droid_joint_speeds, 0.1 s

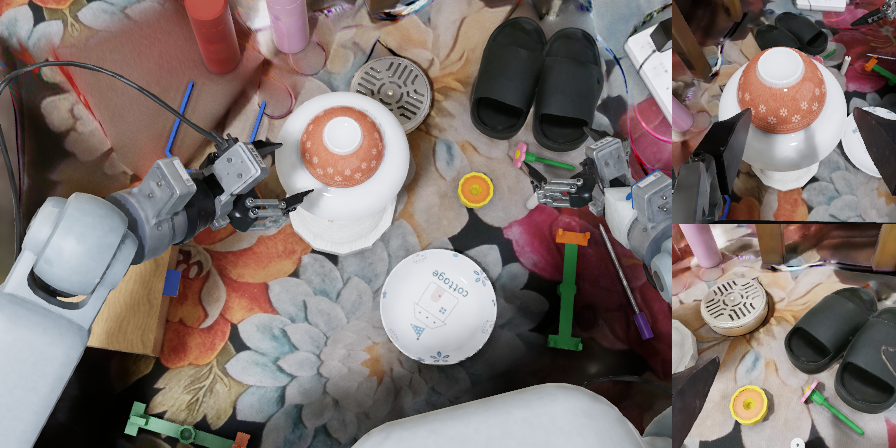R joints -95 58 39 106 25 -20 -15, 413 -324 222, 77 22 -59, 27 -96 0, 101. L joints 42 -34 2 -118 -35 42 39, 410 47 413, 26 -73 -63, -94 -35 1, 66. Camera 118 64 1436, 21 -5 -98, -24 -97 0

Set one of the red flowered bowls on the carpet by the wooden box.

[0.00, 0.00, 0.00, 0.00, 0.00, 0.00, 0.00, 0.00, -0.28, -0.31, 0.41, 0.29, 0.18, -0.09, 0.06, 0.39]
